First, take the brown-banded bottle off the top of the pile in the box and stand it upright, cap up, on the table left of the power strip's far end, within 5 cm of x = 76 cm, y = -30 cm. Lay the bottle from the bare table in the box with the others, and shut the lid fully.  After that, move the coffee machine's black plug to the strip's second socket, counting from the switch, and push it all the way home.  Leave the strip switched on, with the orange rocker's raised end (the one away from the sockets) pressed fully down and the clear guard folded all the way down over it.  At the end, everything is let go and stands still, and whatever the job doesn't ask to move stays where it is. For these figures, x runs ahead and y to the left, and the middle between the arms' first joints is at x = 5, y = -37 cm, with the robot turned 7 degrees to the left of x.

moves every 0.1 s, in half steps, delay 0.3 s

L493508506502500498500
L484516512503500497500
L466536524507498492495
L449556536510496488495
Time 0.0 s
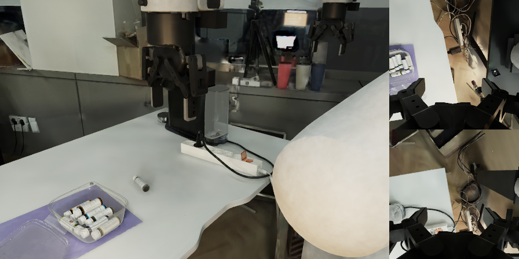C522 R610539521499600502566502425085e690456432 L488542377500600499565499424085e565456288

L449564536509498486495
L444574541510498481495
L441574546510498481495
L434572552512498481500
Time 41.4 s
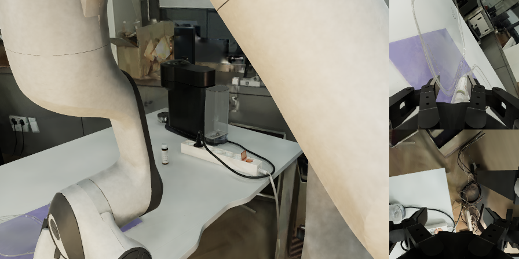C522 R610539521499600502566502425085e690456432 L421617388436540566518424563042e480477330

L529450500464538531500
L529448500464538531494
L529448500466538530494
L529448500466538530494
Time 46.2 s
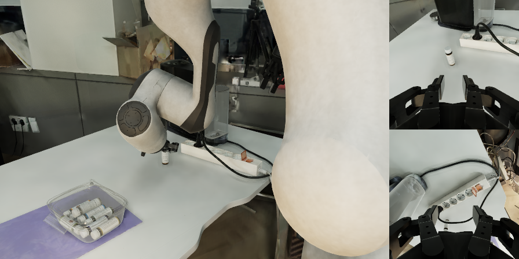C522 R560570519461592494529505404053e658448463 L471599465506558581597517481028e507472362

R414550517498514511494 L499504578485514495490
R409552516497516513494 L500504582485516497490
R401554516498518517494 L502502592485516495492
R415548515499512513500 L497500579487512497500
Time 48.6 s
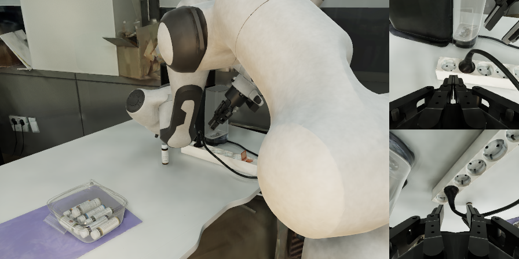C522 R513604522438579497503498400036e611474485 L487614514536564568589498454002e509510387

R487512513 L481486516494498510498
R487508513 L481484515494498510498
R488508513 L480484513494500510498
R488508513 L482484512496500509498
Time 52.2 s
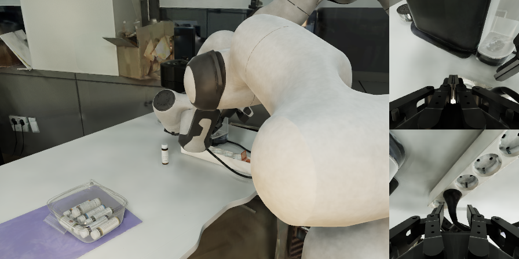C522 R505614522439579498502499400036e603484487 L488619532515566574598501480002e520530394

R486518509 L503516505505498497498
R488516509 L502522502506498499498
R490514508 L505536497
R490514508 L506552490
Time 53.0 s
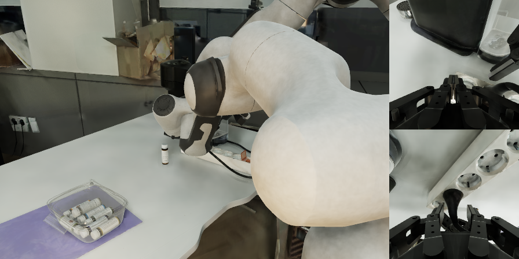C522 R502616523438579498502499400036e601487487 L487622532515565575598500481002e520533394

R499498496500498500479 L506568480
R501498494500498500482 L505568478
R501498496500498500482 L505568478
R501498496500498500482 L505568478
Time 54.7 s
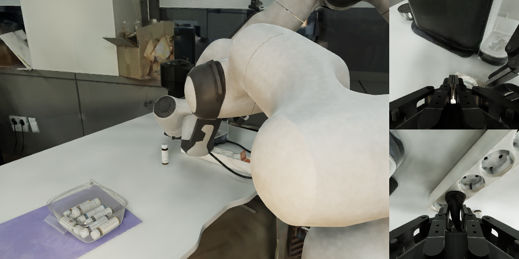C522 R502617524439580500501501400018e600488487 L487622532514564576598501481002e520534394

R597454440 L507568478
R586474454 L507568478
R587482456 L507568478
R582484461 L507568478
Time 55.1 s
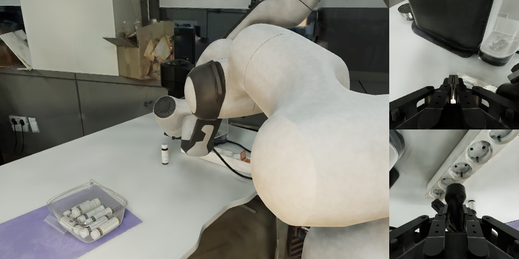C522 R505607519438578500501501400018e605480484 L487622532514564576598501481002e520534394

R574484465 L507568478
R569482468 L506558480
R560480474 L507548484
R553478478 L505542487
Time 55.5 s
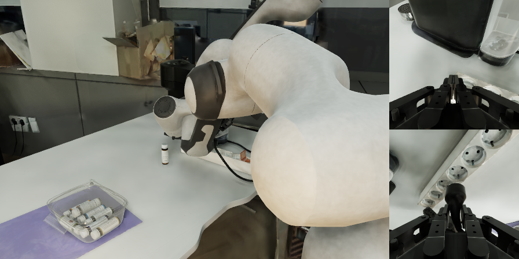C522 R515607512439579500501501400018e609474481 L487622532514564576598501481002e520534394

R545478482 L505536487
R540480487 L506532489
R536482488 L504528491
R531482493 L504526491
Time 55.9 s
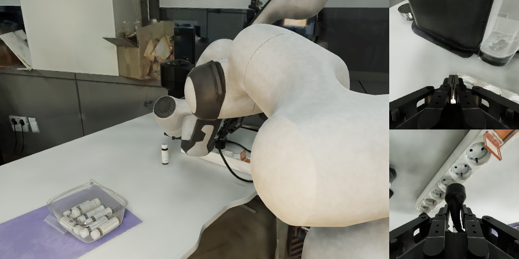C522 R522607508440580500501501400018e611471478 L487622532514564576598501481002e520534394

R529488494 L504524491
R528492496 L505520493
R526496496 L505516493
R522494499 L505516493
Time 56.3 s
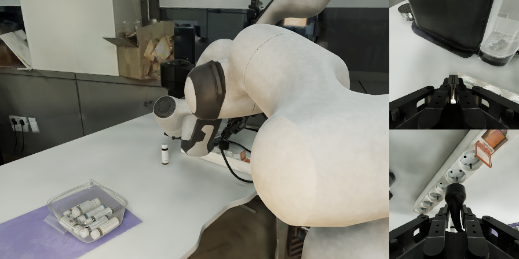C522 R524607506440580500501501400018e612470477 L487622532514564576598501481002e520534394

R518490500 L505516493
R516488500 L505516493
R515488501 L505516493
R515488501 L505516493
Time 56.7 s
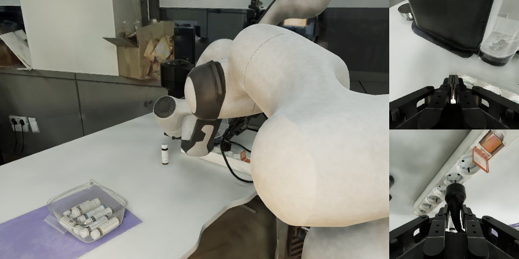C522 R526608505440580500501500400018e612469477 L487622532514564576598501481002e520534394

R515488501 L505516493
R513488501 L505516493
R508490500 L505516493
R502494500 L505516493
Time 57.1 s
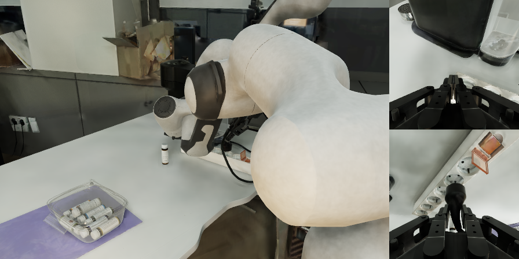C522 R527608505439579500501500400018e613469477 L487622532514564576598501481002e520534394

L505516493
R498502498 L505516493
R498504498 L505516493
R498504500 L505516493
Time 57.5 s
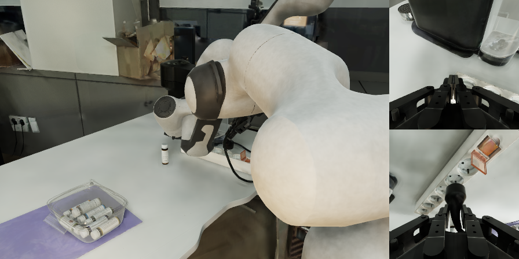C522 R528606505438579500500500400018e615467476 L487622532514564576598501481002e520534394

R498504500 L505516493
R498504500 L505516493
R498504500 L505516493
R498504500 L505516493
R498504500 L505516493
R498512502 L505516493
R499520504 L505516493
R499530506 L505516493
R500538508 L505516493
R500540508 L505516493
R497540507 L505516493
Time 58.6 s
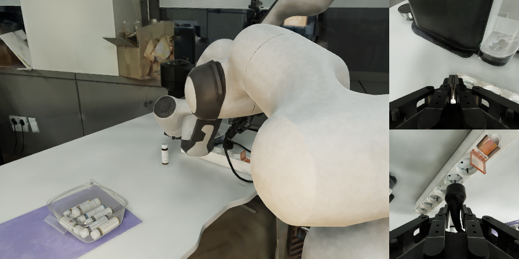C522 R528606505438579500500500400018e614467476 L487622532514564576598501481002e520534394

R493538506 L505516493
R491534506 L505516493
R489532506 L505516493
R488530509 L505516493
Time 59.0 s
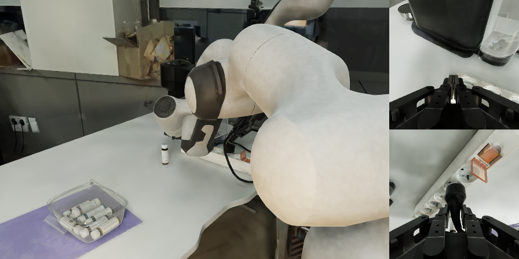C522 R529610505438578499500499400018e613469477 L487622532514564576598501481002e520534394

R488524509 L505516493
R488518509 L505516493
R495526507 L505516493
R501538506 L505516493
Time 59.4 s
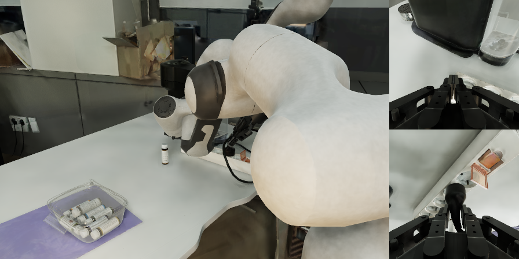C522 R529613505438579499500499400018e611470477 L487622532514564576598501481002e520534394

R513558503 L505516493
R524576499 L505516493
R532586497 L505516493
R539598493498498492490 L505516493
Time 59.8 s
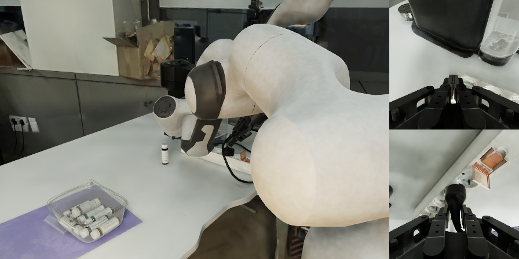C522 R529614505437578500500500400018e610471477 L487622532514564576598501481002e520534394

R543596492498496490490 L505516493
R547592490499496486490 L505516493
R547580492499498484490 L505516493
R543566491499500484490 L503516493
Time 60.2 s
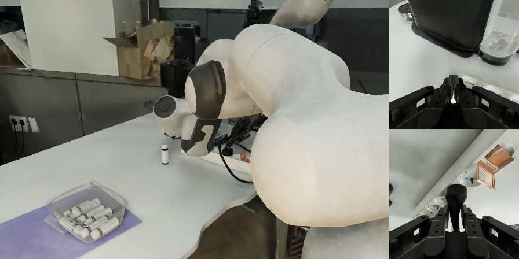C522 R527615506433574501500500400018e609472477 L487622533514564576598501481002e520534394

R539558493499500484490 L503516493
R536552494499500484490 L503516493
R528534496499500484490 L503516493
R518518498499500484490 L503516493
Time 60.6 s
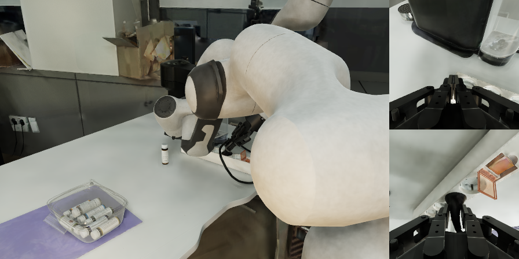C522 R528618506433574500501500400018e608474477 L487622533514564576598501481002e520534394

R514510499499500484490 L503516493
R510504500499500486490 L503516493
R510504500499500488490 L503516493
R510504500497500488490 L503516493
R510504498498500490490 L503516493
R510504498498500490490 L503516493
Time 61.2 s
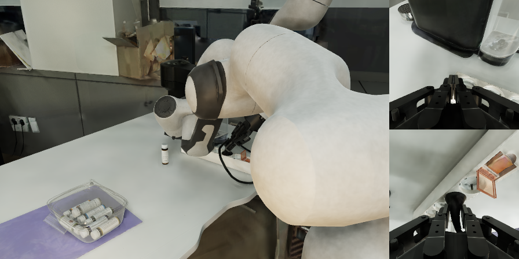C522 R528618506435576500500501400018e608474477 L487622533514564576598501481002e520534394

R510504498498498492490 L503516493
R510504498498498492490 L503516493
R509504496498500492490 L503516493
R509506496 L501516494
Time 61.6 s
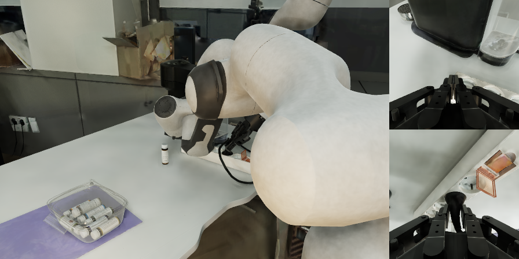C522 R528618506436577500500501400018e608474477 L488622533514564576598501481002e520534394

R507506496 L500516492
R505504497 L498516492
R505504497 L498516492
R505504497 L498516492
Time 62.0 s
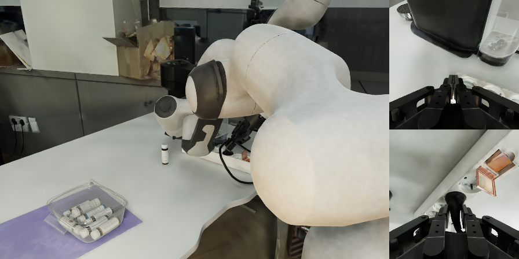C522 R528618506438578500500501400018e608474477 L488622533514564576598501481002e520534394

R505504497 L498516492
R505504497 L498516492
R505504497 L498516492
R505504497 L498516492
R505504497 L498516492
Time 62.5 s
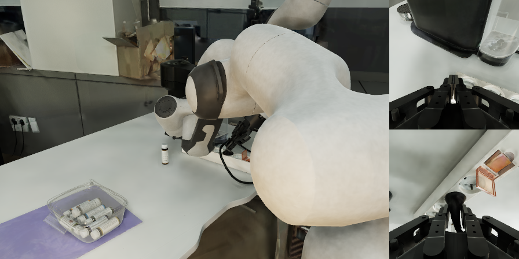C522 R528618506438579500500500400018e608474477 L488622533514564576598501481002e520534394

R505504497 L498516492
R505504497 L498516492
R502502500 L498516492
R500500502 L498516492
R500500502498500500516 L498516492
R498500502500500500516 L498516492
R498500500500500500516 L498516492
R496498501500498502509 L498516492
R489494505 L498516492
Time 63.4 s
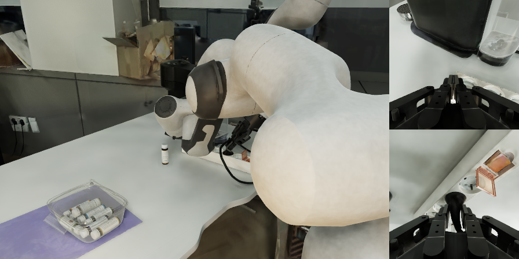C522 R529618506439579500500500400022e608474477 L488622533514564576598501481002e520534394

R486490509 L498516492
R486490509 L498516492
R486490509 L498516492
R488490509 L498516492
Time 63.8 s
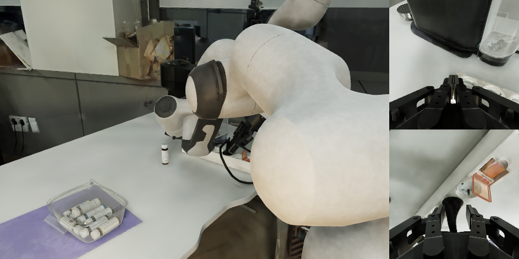C522 R530619505440580499501500400034e608474477 L488622533514564576598501481002e520534394

R490492508 L498516492
R493494506 L498516492
R505486503 L498516492
R516476500 L498516492
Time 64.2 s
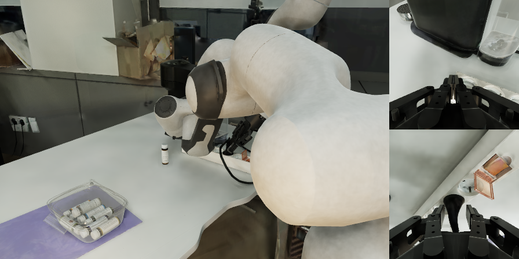C522 R529618506439579499501500400034e608474477 L488622533514564576598501481002e520534394

R536456496498502498500 L498516492
R554436492 L498516492
R563436478490518492492 L498516492
R566442463483528487492 L498516492
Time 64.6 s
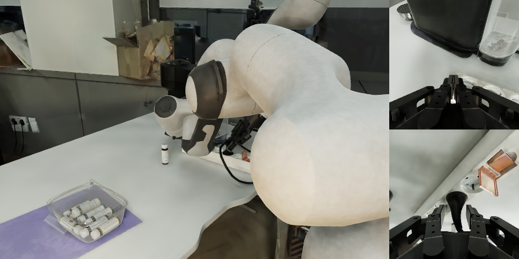C522 R528617507438579499501500400034e609473477 L488622533514564576598501481002e520534394

R558460448476536483484 L498516492
R551476442473540479492 L498516492
R547486443473542479485 L498516492
R544492447472542477493 L498516492
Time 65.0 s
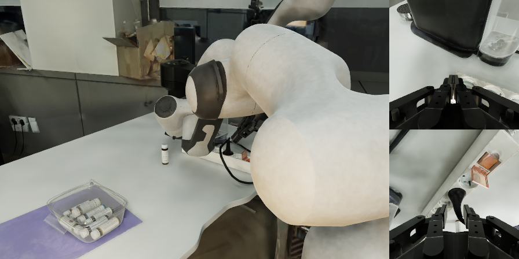C522 R534610506441580501492495400026e614468476 L488622533514564576598501481002e520534394

R545494451473542479486 L498516492
R544494458475542479492 L498516492
R539494471482530485493 L498516492
R532504479489522488500 L498516492
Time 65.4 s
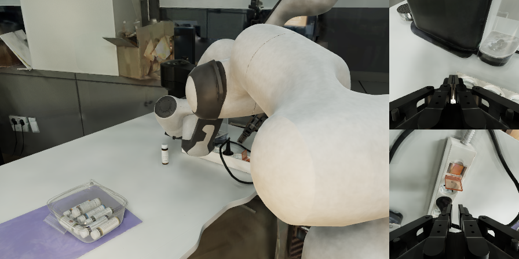C522 R538609498449586500470482406010e616466475 L488622533514564576598501481002e520534394

R528514486492516492500 L498516492
R528520486494512491500 L498516492
R525522484494510491490 L498516492
R522526487496508491497 L498516492
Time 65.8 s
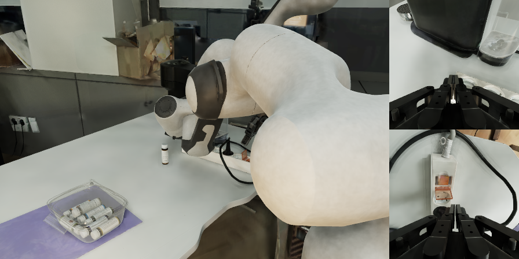C522 R540608494454589499455476414003e618465477 L488622533514564576598501481002e520534394

R518530488496506493497 L498516492
R516532488498504492500 L498516492
R512530491499504494500 L498516492
R510524490499504494500 L498516492
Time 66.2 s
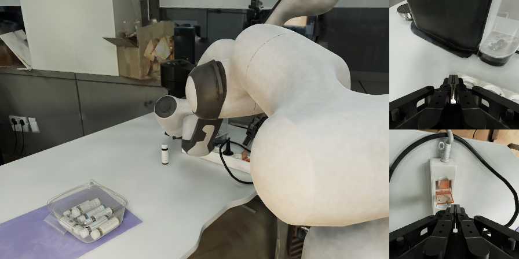C522 R542610494455589499451475416001e617466478 L488622533514564576598501481002e520534394

R506518490 L498516492
R502514489 L498516492
R502512491 L498516492
R502512491 L498516492
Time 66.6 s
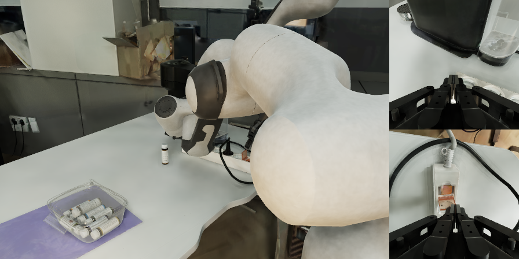C522 R543612494457590499451475416001e616467478 L488622533514564576598501481002e520534394

R502510491 L498516492
R501508496 L498516492
R502506500 L498516492
R503502503 L498516492
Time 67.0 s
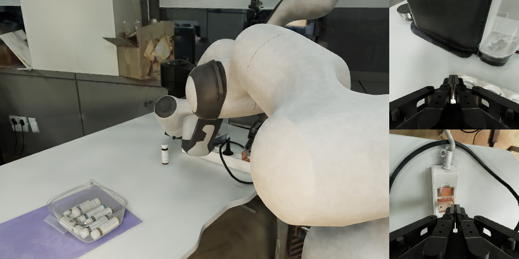C522 R543613493457590498450475417001e615467478 L488622533514564576598501481002e520534394

R503500503 L498516492
R501498504 L498516492
L498516492
L498516492
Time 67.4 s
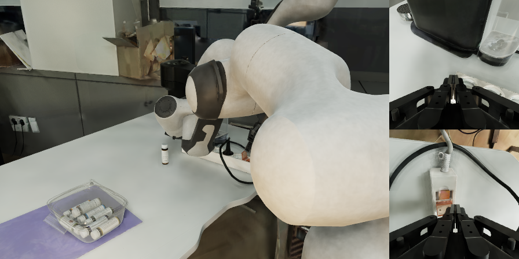C522 R543614492458591499449475418001e614468478 L488622533514564576598501481002e520534394

L498516492
L498516492
R502508502 L498516492
R504516501 L498516492
